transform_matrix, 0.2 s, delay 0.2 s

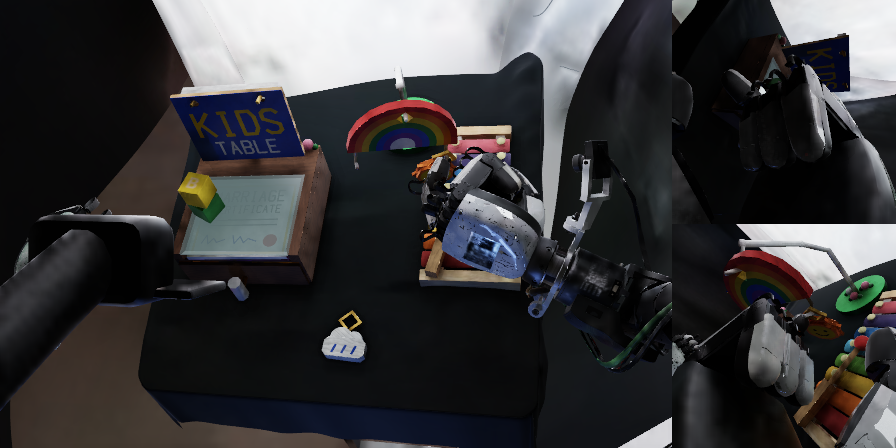R 477 -146 102, 91 25 -32, 9 -90 -43, 59, tips 10 109 77, 10 26 83, 17 73 10, 36 72 1, 51 71 -11. L 358 306 112, 35 8 -93, 74 -64 22, 26, tips 39 -97 73, 37 -44 75, 22 -73 14, 35 -72 0, 48 -70 -14. Camera -5 -194 724, 53 26 -80, 14 -97 -22
right matrix: 0.396 0.090 0.914 0.477 -0.365 -0.898 0.246 -0.146 0.843 -0.431 -0.323 0.102; gripper: 0.059; thumb: 0.010 0.109 0.077; index: 0.010 0.026 0.083; middle: 0.017 0.073 0.010; ring: 0.036 0.072 0.001; little: 0.051 0.071 -0.011
left matrix: 0.576 0.739 0.351 0.358 0.767 -0.637 0.083 0.306 0.285 0.222 -0.933 0.112; gripper: 0.026; thumb: 0.039 -0.097 0.073; index: 0.037 -0.044 0.075; middle: 0.022 -0.073 0.014; ring: 0.035 -0.072 0.000; little: 0.048 -0.070 -0.014

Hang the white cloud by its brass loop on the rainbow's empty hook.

right matrix: 0.421 0.043 0.906 0.417 -0.327 -0.924 0.196 -0.173 0.846 -0.379 -0.376 0.119; gripper: 0.071; thumb: 0.010 0.111 0.077; index: 0.010 0.023 0.083
left matrix: 0.759 0.605 0.239 0.296 0.598 -0.794 0.112 0.197 0.258 0.058 -0.964 0.058; gripper: 0.066; thumb: 0.038 -0.107 0.075; index: 0.036 -0.033 0.078
